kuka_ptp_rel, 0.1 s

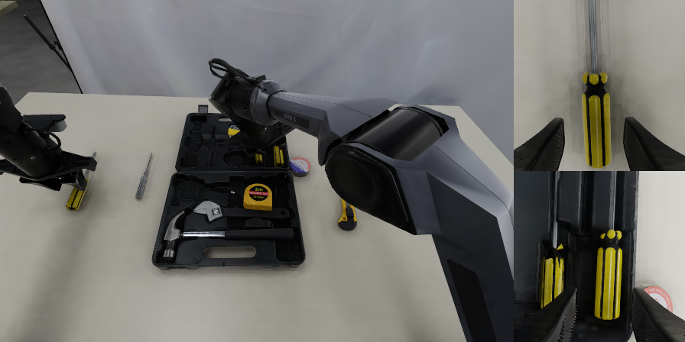R joints 31 137 -111 -33 67 43, 457 -75 61, 39 -35 -85, 3 -92 40, 37. L joints 5 104 -58 -1 40 5, 344 342 47, 18 0 -98, 8 -100 1, 41. Camera 17 -23 472, 66 -3 -75, 0 -100 4

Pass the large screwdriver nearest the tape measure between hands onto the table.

R: GRIP(36.5)
L: PTP_REL {A1 0.04, A2 -0.47, A3 -0.32, A4 -0.01, A5 0.79, A6 0.03}
L: GRIP(41.3)
